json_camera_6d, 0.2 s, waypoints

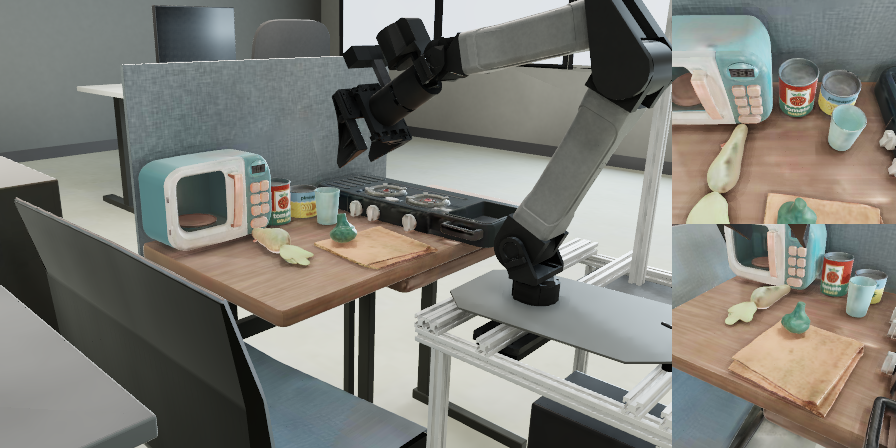R 38 -109 1064, -59 34 73, 72 -20 67, 74. Camera 379, 0 -96 -29
{"arm": {"position": [0.038, -0.109, 1.064], "rotation": [-0.376, -0.918, 0.126, 0.715, -0.202, 0.669], "gripper": 0.074}}

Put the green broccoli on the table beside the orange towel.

{"arm": {"position": [0.039, -0.084, 1.079], "rotation": [-0.320, -0.945, 0.062, 0.726, -0.203, 0.657], "gripper": 0.074}}
